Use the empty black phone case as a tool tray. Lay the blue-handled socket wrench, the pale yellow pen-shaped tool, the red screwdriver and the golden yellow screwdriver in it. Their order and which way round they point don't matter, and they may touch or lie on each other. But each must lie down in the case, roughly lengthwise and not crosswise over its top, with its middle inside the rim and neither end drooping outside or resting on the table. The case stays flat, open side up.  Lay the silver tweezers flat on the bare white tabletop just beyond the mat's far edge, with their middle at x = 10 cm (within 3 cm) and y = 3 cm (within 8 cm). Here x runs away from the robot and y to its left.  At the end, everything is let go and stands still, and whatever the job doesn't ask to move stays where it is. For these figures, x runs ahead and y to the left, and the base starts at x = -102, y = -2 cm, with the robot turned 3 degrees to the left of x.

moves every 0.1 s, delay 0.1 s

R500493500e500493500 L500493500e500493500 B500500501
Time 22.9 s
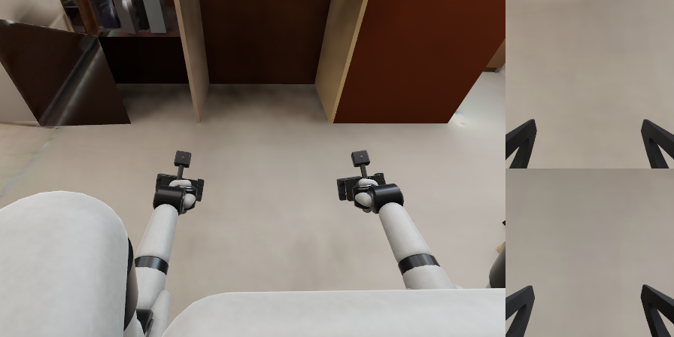C546 R584658382512565575598481501089e573606265 L443658383487565575598521499089e454606265

R499487500e500486501 L496488498e500486499
R499481500e500480501 L496482498e500480499
R499479500e500478500 L498479499e500478500
R499479499e500477500 L498479499e500477500
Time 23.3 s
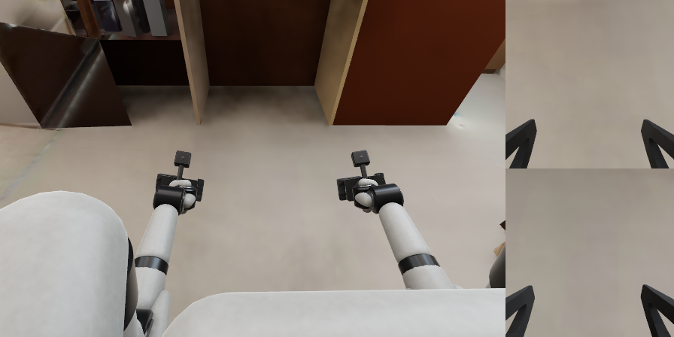C546 R589655383512565575598481502089e579604266 L448656383487565575598521499089e459604265

R499478499e500477500 L497479499e500477500
R500478500e500477500 L497478499e500477500
R500478500e500477501 L498478499e500478500
R499478500e500477500 L498479499e500478500
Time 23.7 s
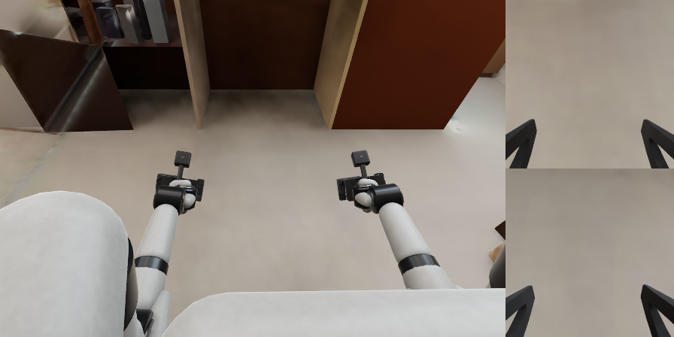C546 R586654385510565575598481503089e577602267 L445654383486565575598520501089e458602265

R499479500e500477500 L498479499e500477500
R500479500e500477500 L498478499e500477500
R500478500e500477500 L498478499e500477499
R499479499e500478500 L498479499e500478500
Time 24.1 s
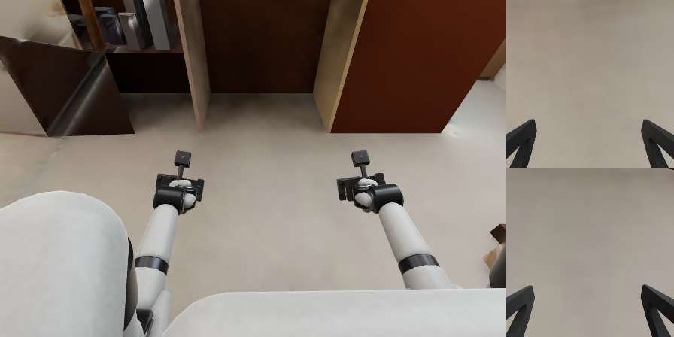C546 R585655385512565575598481502089e575603268 L444655386487565575598520499089e455604267

R499479499e499478500 L498479499e500478500
R500479499e500478500 L497479499e500478500
R500478500e500477500 L498478499e500477500
R499478500e500477501 L499478499e500477500
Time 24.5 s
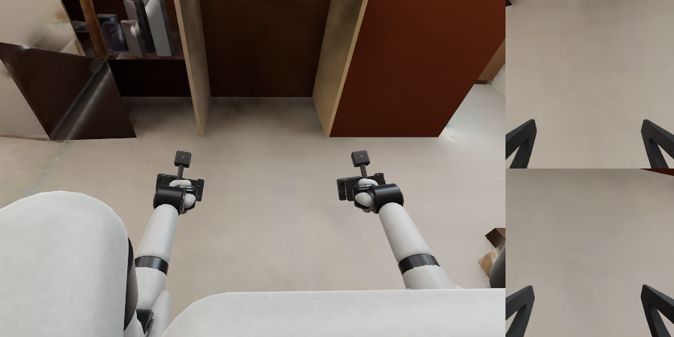C546 R582652385511565575598481502089e573600267 L441652384487565575598520500089e453600266

R499478500e500477501 L499478499e500477500
R500478500e500477500 L498478499e500477500
R500478500e500477500 L498479499e500477500
R499478500e500478500 L499479499e500477500
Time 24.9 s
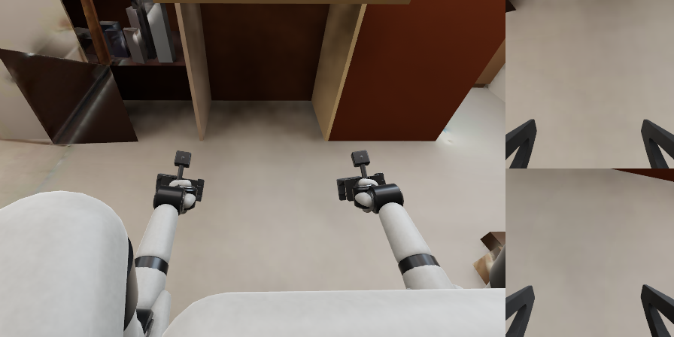C545 R587655385511565575598481503089e578603267 L446655383486565575598520500089e458603265

R499478500e500478500 L499478499e500478500
R500478500e500478500 L498478499e500478500
R500479499e500477500 L498479499e500477500
R499479499e500477500 L499479499e500477500
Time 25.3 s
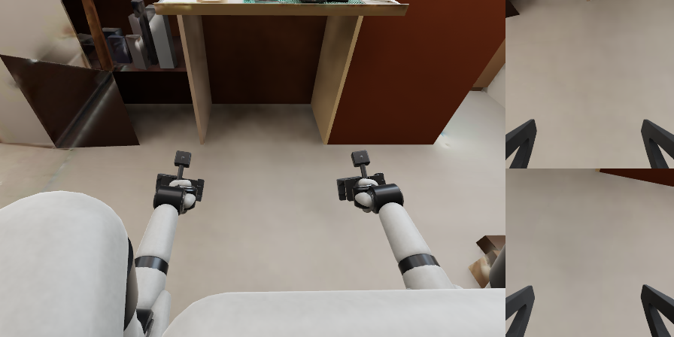C546 R583658386511565575598481502089e574607269 L442659385486565575598520500089e454607267

R500478500e500477500 L499478499e500477500
R500478500e500477501 L498478499e500477500
R499478500e500477500 L498478499e500477500
R499478500e500478500 L498478499e500477500
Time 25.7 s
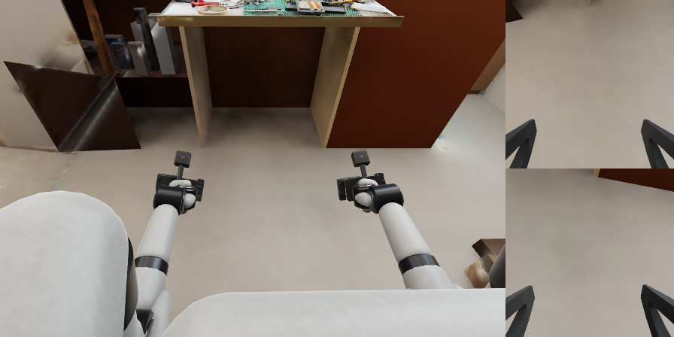C545 R586654385511565575598481502089e576602267 L445654384486565575598520500089e457603266

R500478500e500478500 L499478499e500478500
R500478500e500478500 L499479499e500478500
R499479499e500478500 L498479499e500477500
R499479499e499477500 L498479499e500477500
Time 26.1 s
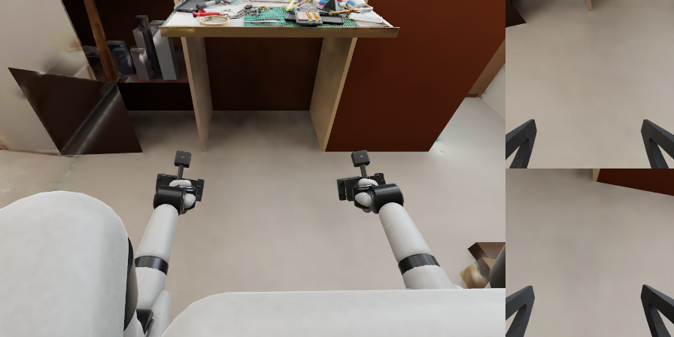C546 R585655385511565575598481502089e576604267 L444656384486565575598520500089e457604266

R500478500e500477500 L498479499e500477500
R500478500e500477501 L499478500e500477500
R499478500e500477501 L499478500e500478500
R499478500e500477500 L499477499e500478500
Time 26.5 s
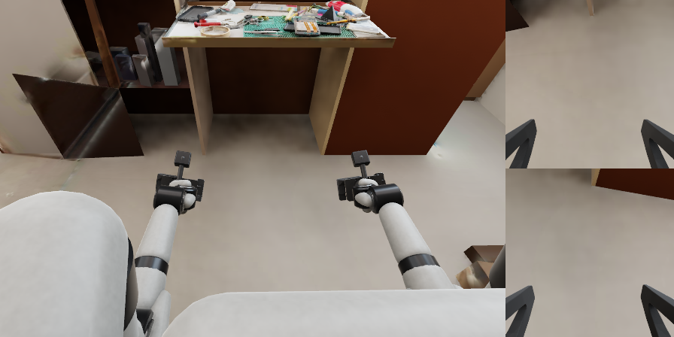C546 R586655384511565575598481502089e576603267 L445655384487565575598520500089e457603266

R500479500e500477500 L498478499e499478499
R500479500e500477500 L498479499e499477500
R499478500e500477500 L498479499e500477500
R500478499e500477500 L498478499e500477500
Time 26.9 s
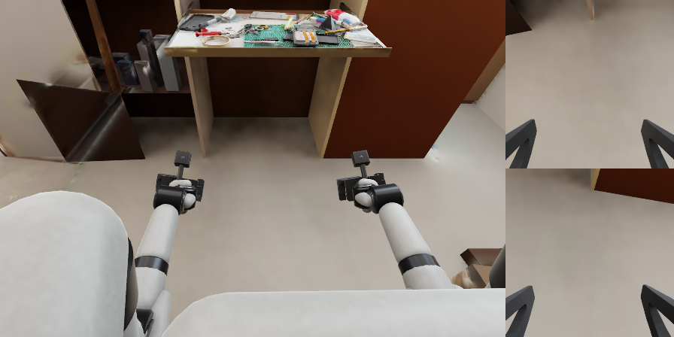C546 R581657383512565575598481502089e571606265 L440657383487565575598520499089e451606265

R500479499e500477500 L498478499e500477500
R499479500e500478500 L498478499e500477500
R499478500e500478500 L498478499e499478500
R500478499e500478500 L499478500e500478500
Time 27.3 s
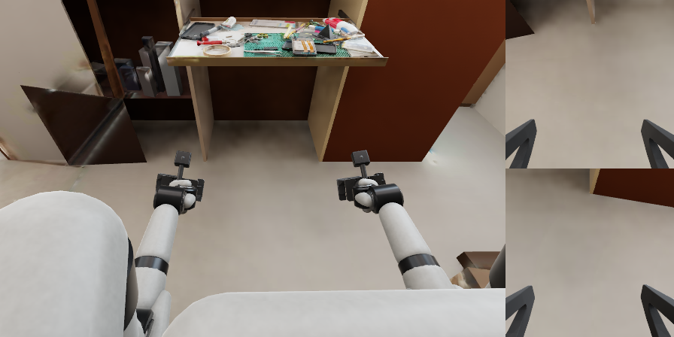C546 R583656383512565575598481502089e573604266 L442656383487565575598520499089e453604265

R500478499e500477500 L499478499e500477500
R500478500e500477501 L499478499e500477500
R500477500e500477501 L499478499e499477500
R499478500e500477501 L499479499e500477500
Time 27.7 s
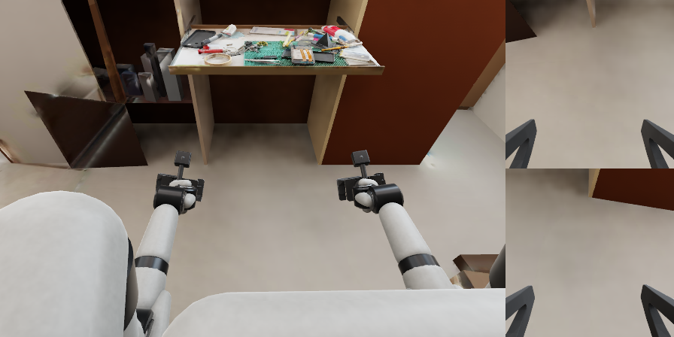C546 R583653382511565575598481502089e573601264 L442653381486565575598520500089e454601263

R499478500e500477501 L498478499e500477500
R500478500e500477501 L499478500e500478500
R500478500e500478500 L499478500e500478500
R500479500e500478500 L499478499e499478500
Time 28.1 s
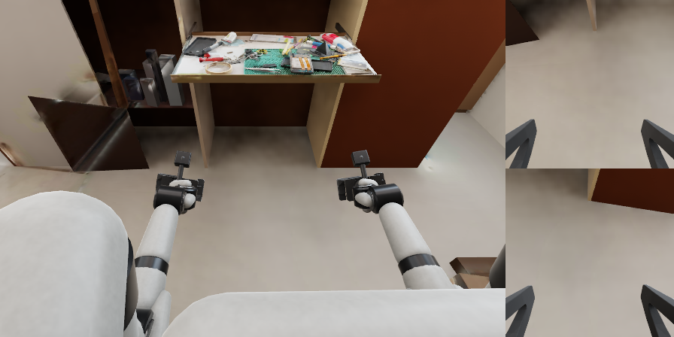C546 R590659383512565575598481501089e580607265 L449659383487565575598520499089e460607265

R499479500e500477500 L499478499e500477500
R500478500e500477500 L499478499e500477500
R500478499e500477500 L499478499e500477500
R499478499e500477500 L499479499e499477500
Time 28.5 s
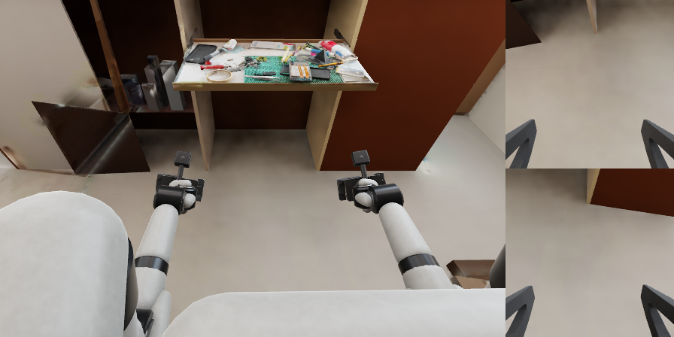C545 R584656388512565575598481502089e574604270 L443656388487565575598520499089e454605270

R499484500e500483500 L499485499e500483500
R500491500e500490501 L499491500e500491500
R500497500e500496500 L499497499e500496500
Re499498500 L498499499e500498500
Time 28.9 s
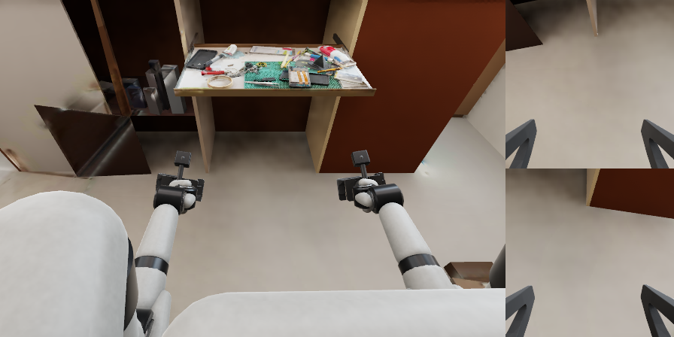C545 R587654390511565575598481502089e578602273 L446654390487565575598520500089e458602272

Re499498501 L498499499e500498500
Re500498501 Le500498500
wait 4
R497493504500498500500e503497502
R489475515502494499500e510491507
R476449528505487498500e520483515
R462422537507479498500e530472523
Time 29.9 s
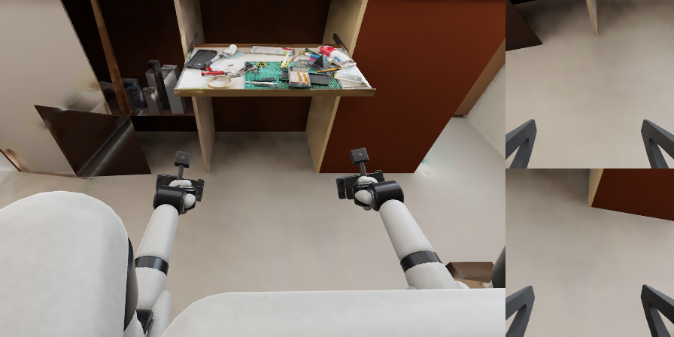C545 R585650393508565576598480507089e581599275 L446654390487565575598520500089e458602272

R454407534506474495500e538461527
R447405520503471492500e543449529
R444411501499468490500e545438527
R450422478494468486500e545427521
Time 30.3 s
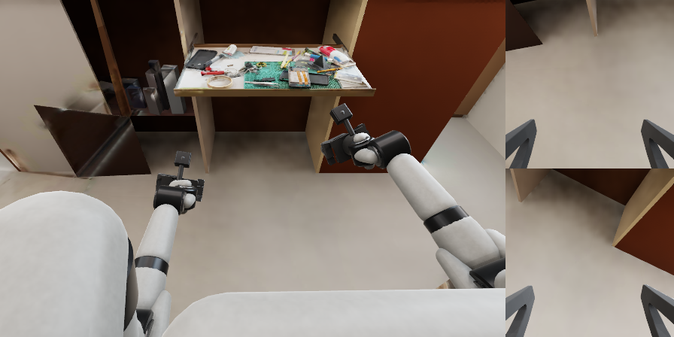C545 R563617402482561577587474541089e594584284 L446654390487565575598520500089e458602272

R465438457490471483500e543417513
R481454438485475481500e539411503
R504468424480481479500e533409491
R522475415478487479500e526410479
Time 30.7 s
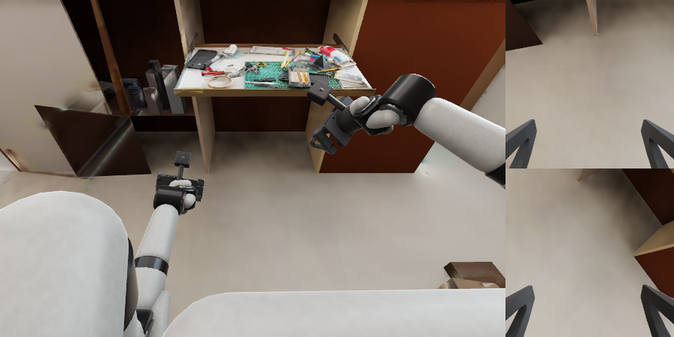C545 R548597381470579553557470577089e609554288 L446654390487565575598520500089e458602272

R534479410477492480500e519416469
R540480408477498482500e512425461
R539480411479502486500e507436457
R533480420482505489500e503448456
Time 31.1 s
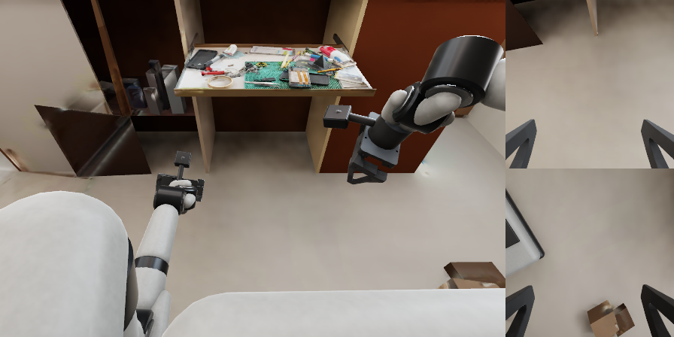C545 R559591344488597521542486590089e616524277 L446654390487565575598520500089e458602272

R527483432484506492500e499460461
R517486449488505495500e498473469
R510490469494504497500e499484480
R504495487498502499500e500493491
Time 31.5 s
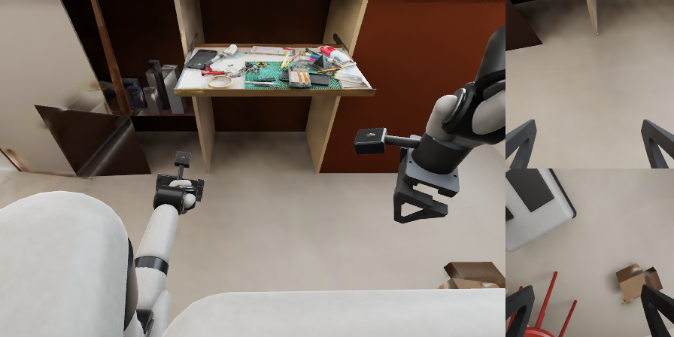C545 R568585320499600501547500588089e617510264 L446654390487565575598520500089e458602272

R501498496
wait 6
B505501501
B510502503
B514502504
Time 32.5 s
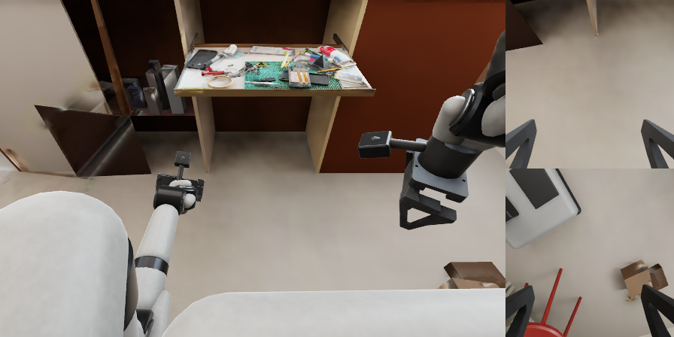C545 R569585318499600500548501588089e617509263 L446654390487565575598520500089e458602272

B518503504
B519503504
B520504504
B520504505
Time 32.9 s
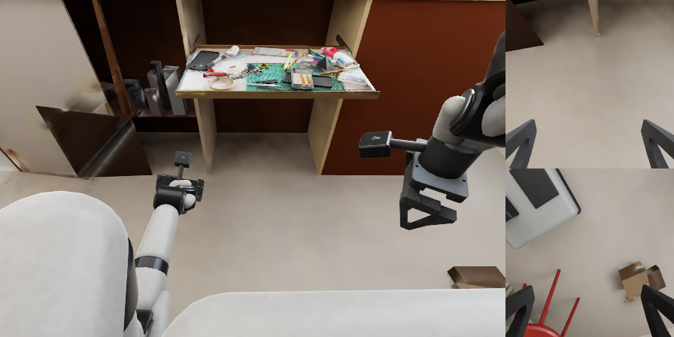C546 R568585311499600500547501588089e616509256 L445654383486565575598520500089e457602265

B520504505
B520504505
B519503504
B519503504
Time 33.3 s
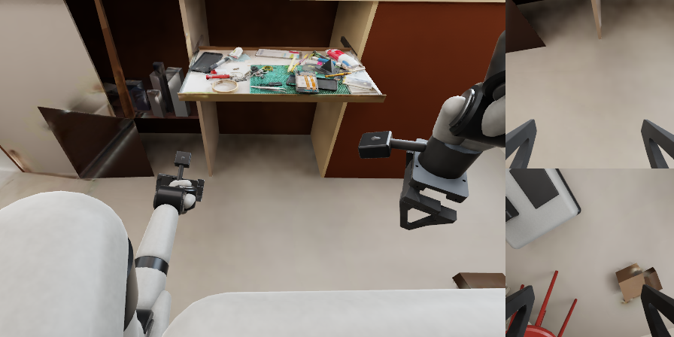C545 R566587313499600500548501588089e614511258 L444656386487565575598520500089e455604267

B519503504
B519503504
B520504505
B520504505
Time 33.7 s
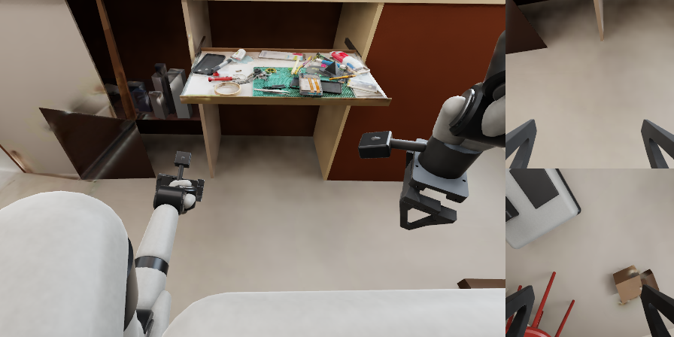C545 R566586313499600500547501588089e614511258 L443656385486565575598520500089e455604267

B520504505
B520504505
B520503504
B520503504
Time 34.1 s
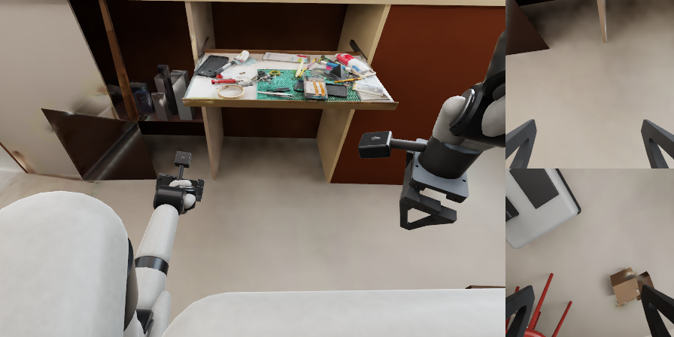C545 R567587313499600500548501588089e615511258 L445656386487565575598520500089e456604268

B520503504
B519504504
B519504505
B519504505
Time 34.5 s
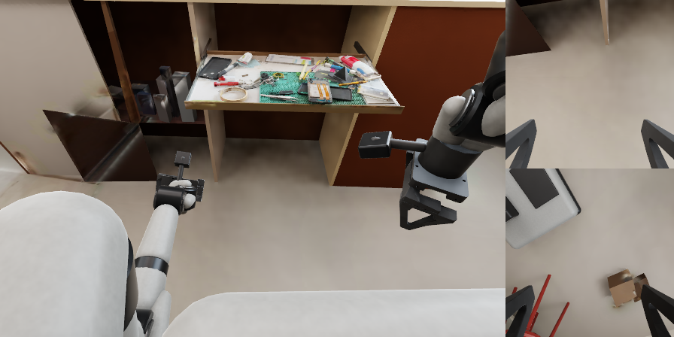C546 R567587311499600500548501588089e615511256 L444656384487565575598520499089e456604266

B519504505
B520503504
B520503504
B520503504
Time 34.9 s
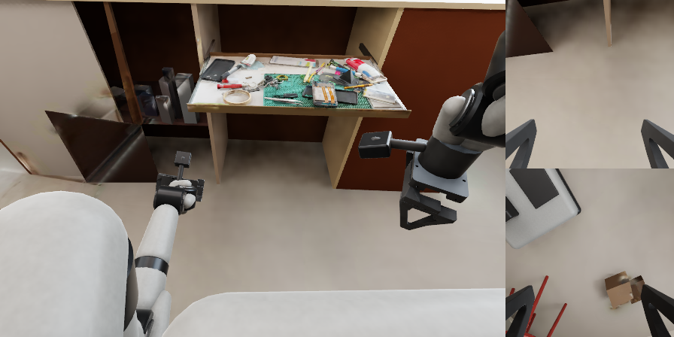C545 R564585308499600500547501588089e613509253 L442654380486565575598520500089e454602262

B520503504
B520504505
B520504505
B520504505
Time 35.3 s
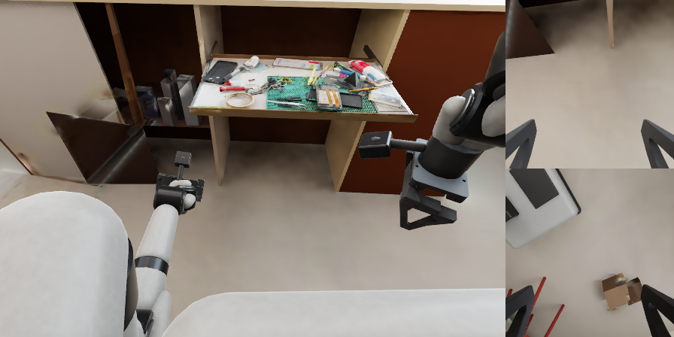C546 R566589313499600500547501588089e615513258 L444658385486565575598520500089e456606267

B520504505
B519503504
B519503504
B519503504
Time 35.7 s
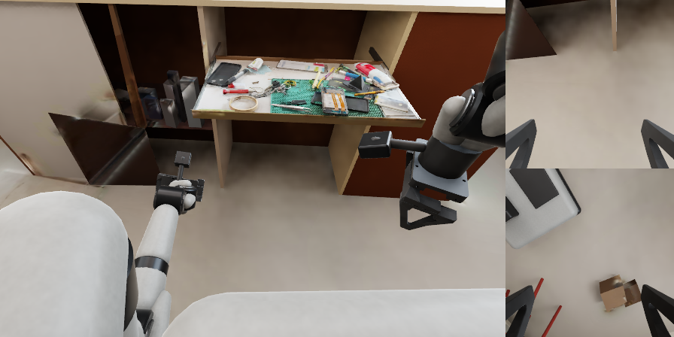C546 R564587315499600500548501588089e612511260 L442656388487565575598520499089e453604270

B520503504
B520504505
B520504505
B520504505
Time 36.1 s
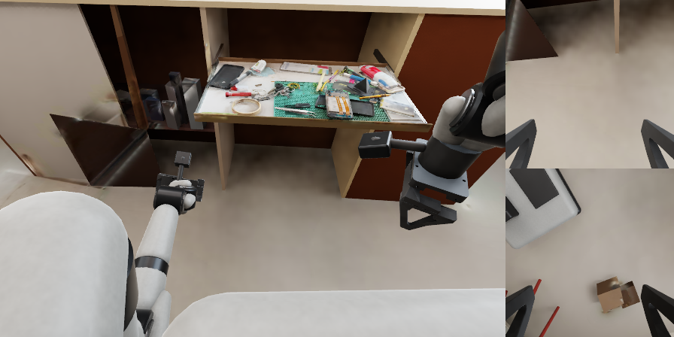C545 R568584309499600500547501588089e616508254 L445653380486565575598520501089e458601262

B520504504
B519503504
B519503504
B519503505
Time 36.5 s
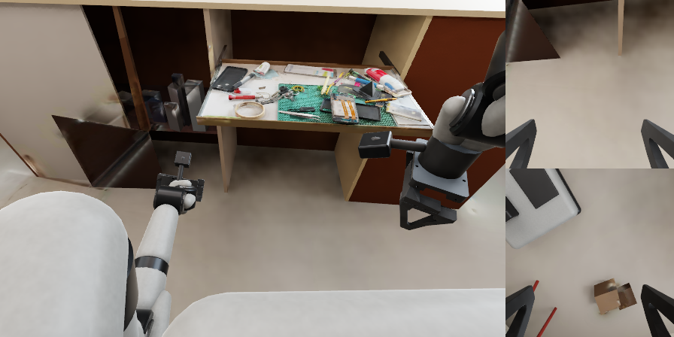C545 R564585315499600500547501588089e612509261 L441654387486565575598520501089e453603269

B520503505
B520504504
B520504504
B520504504
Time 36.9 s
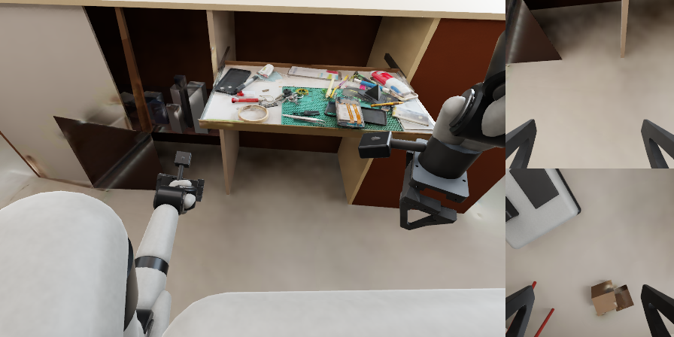C545 R567585316499600500547501588089e616509261 L444654388486565575598520500089e457602270

B520503505
B520503505
B520503505
B520503504
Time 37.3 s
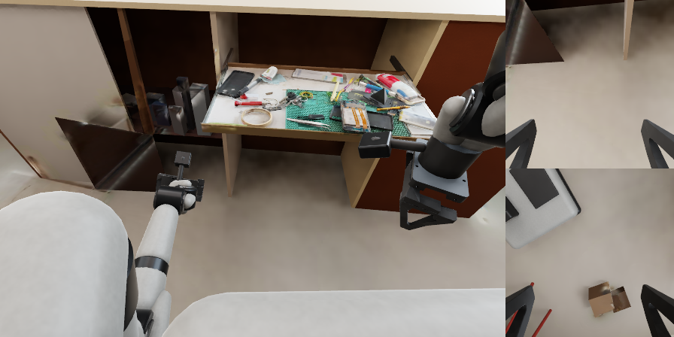C545 R567585315499600500547501588089e615509260 L444654387486565575598520500089e456602269

B519504504
B519504504
B519504505
B520503505
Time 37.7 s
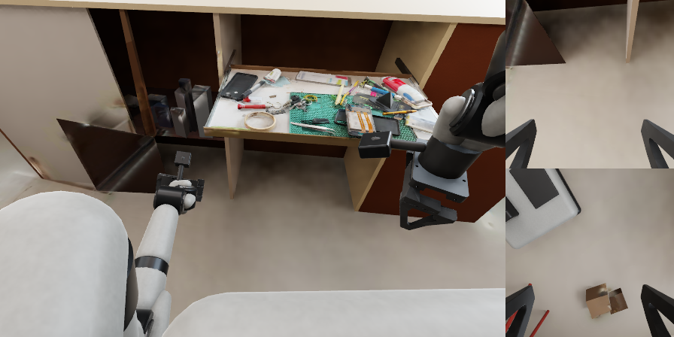C545 R563589315499600500549501587089e610513259 L442658389488565575598520498089e452607271

B520503504
B520503504
B520503504
B520504505
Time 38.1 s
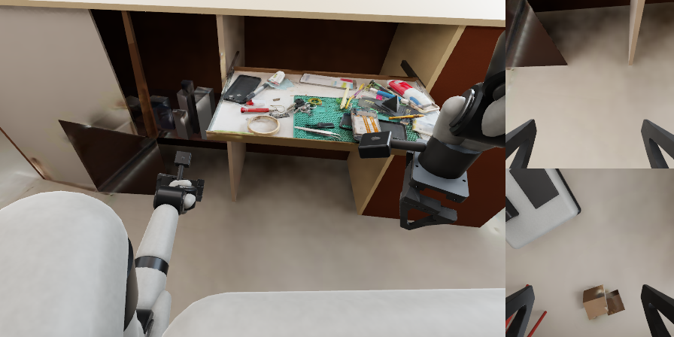C545 R569587314499600500548501588089e617511258 L447656386487565575598520500089e459604268

B520504505
B520504505
B520503504
B519503504
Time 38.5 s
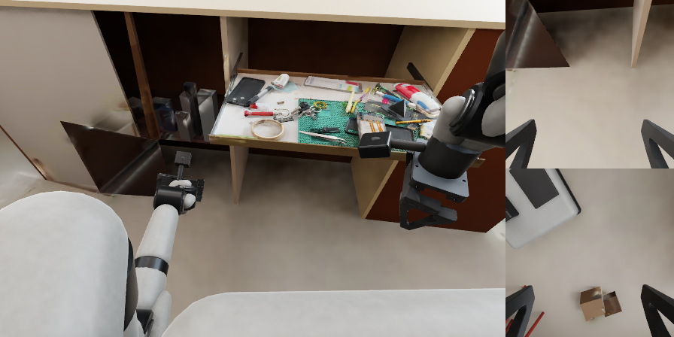C546 R566587312499600500547501588089e615511258 L443656384486565575598520500089e456605266

B519503504
B519503505
B520504505
B520504505
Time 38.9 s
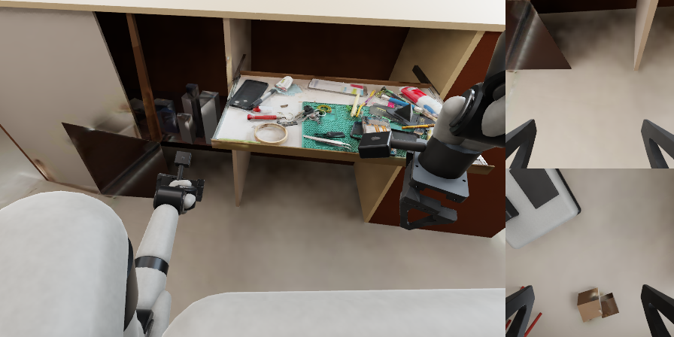C545 R568585314499600500547501588089e616509259 L445654386486565575598520500089e458602268

B520504505
B520503504
B520503504
B520503504
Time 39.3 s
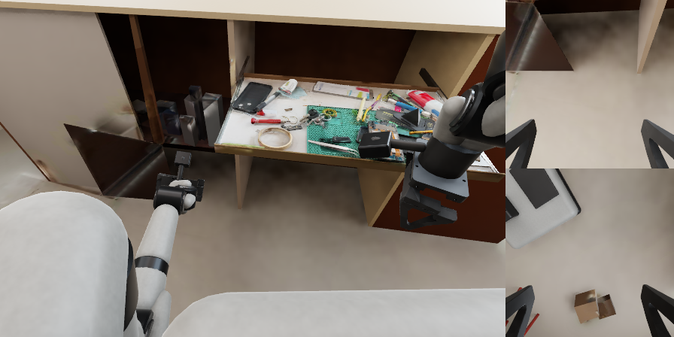C546 R565590310499600500547501588089e613514255 L443659382486565575598520500089e455607264

B520503504
B520503505
B519503505
B519504505
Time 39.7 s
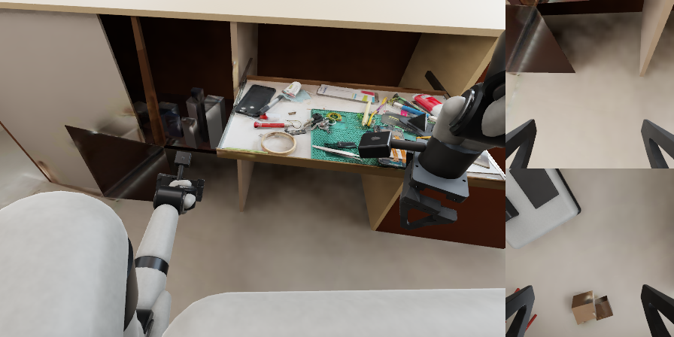C545 R566585313499600500547501588089e614509259 L443654385486565575598520501089e455602267

B519504504
B520504504
B520503504
B520503505
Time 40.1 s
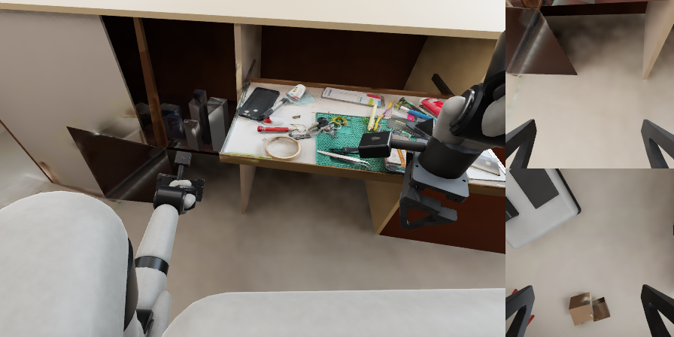C545 R569584311499600500548501588089e617508256 L447653384487565575598520499089e458601266

B520503505
B520503505
B520503504
B520504504
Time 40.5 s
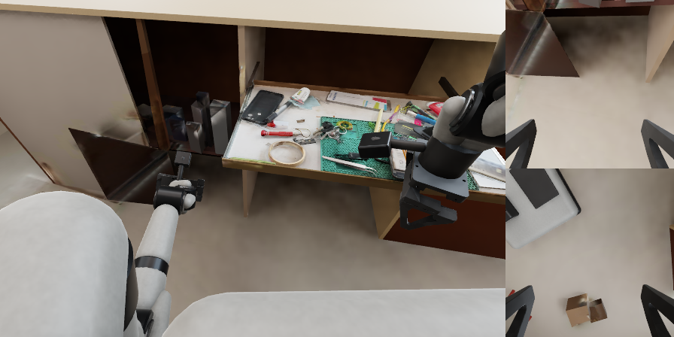C546 R567587311499600500548501588089e615511256 L445656384487565575598520500089e456604265

B520504504
B520504505
B520503504
B520503505
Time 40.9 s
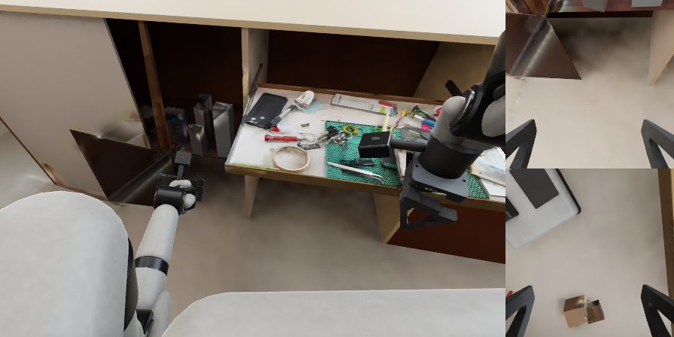C545 R571585316499600500548501588089e619509261 L449654389487565575598520500089e460603271

B519503505
B519503505
B519503504
B520503504
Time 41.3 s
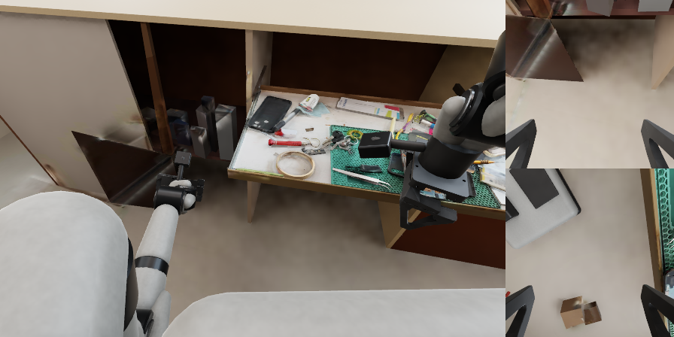C545 R561589315499600500548501588089e610513260 L439658387487565575598520500089e451607269

B520503504
B520504504
B520504505
B520504505
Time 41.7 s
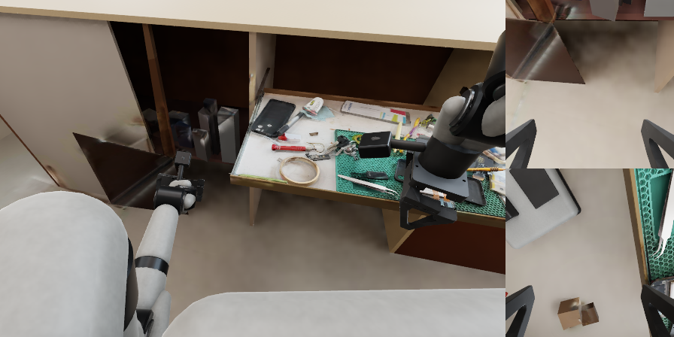C546 R564588311499600500548501588089e612512256 L442657383487565575598520500089e453605265

B520503505
B520503505
B520503504
B520503504
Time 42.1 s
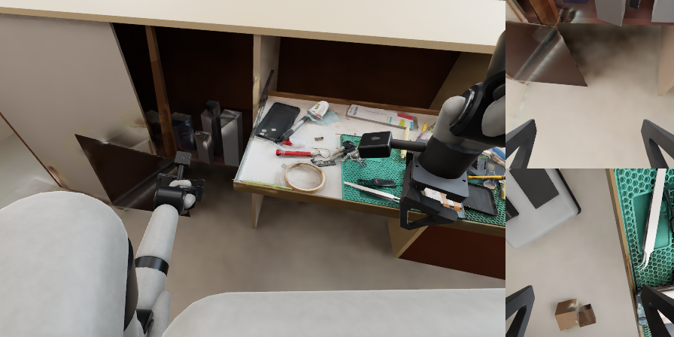C546 R568587311499600500548501588089e617511256 L446656384487565575598520499089e458604266

B520503504
B520503504
B519503505
B519504505
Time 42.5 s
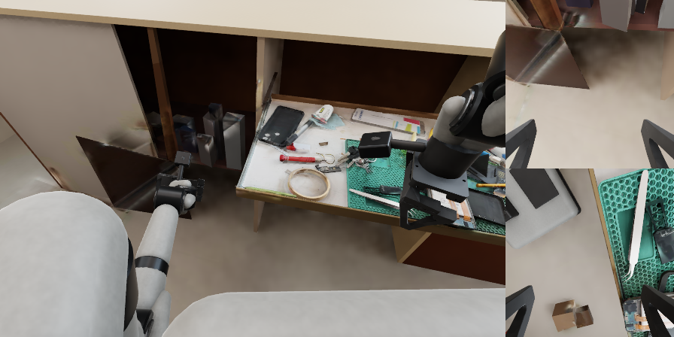C546 R565588313499600500548501588089e613512257 L442657385487565575598520500089e454605267

B519504504
B520504504
B520503504
B520503505
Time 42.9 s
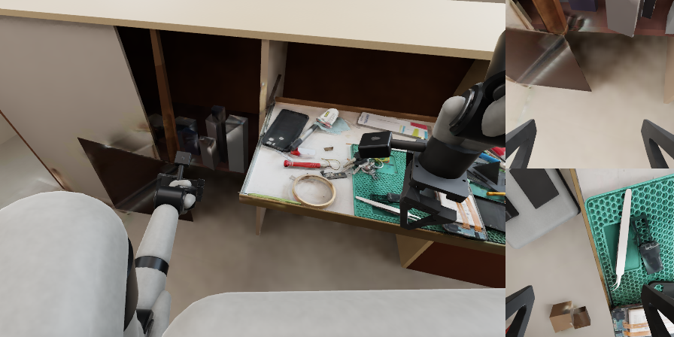C545 R566587313499600500547501588089e614511258 L443656385486565575598520500089e455604267

B520503505
B520503505
B520503504
B520503504
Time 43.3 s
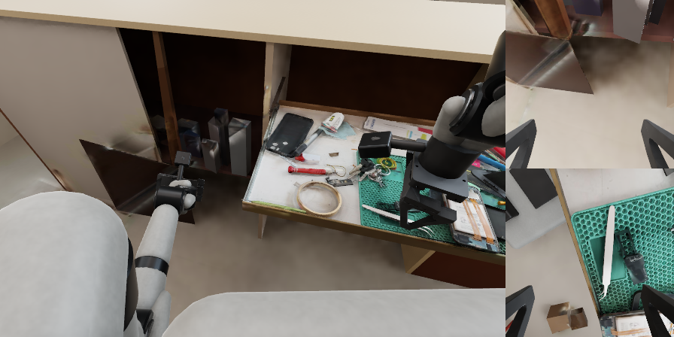C545 R566587312499600500547501588089e614511257 L443656384486565575598520500089e455604266

B515503503
B510502502
B505501501
hold
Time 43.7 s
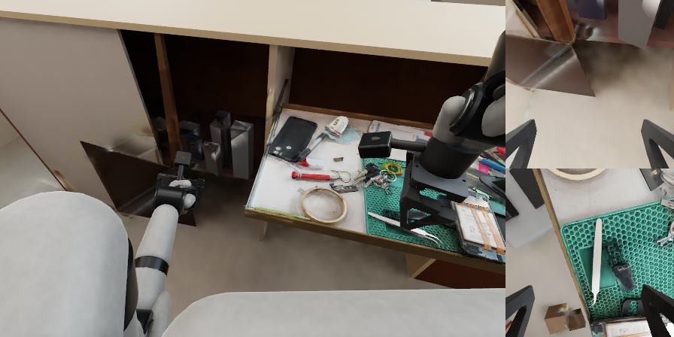C545 R566587311499600500548501588089e614511256 L443656384487565575598520500089e455605266

hold
hold
R501501500500500500460
R502504500500500500460
R505510500500501500460
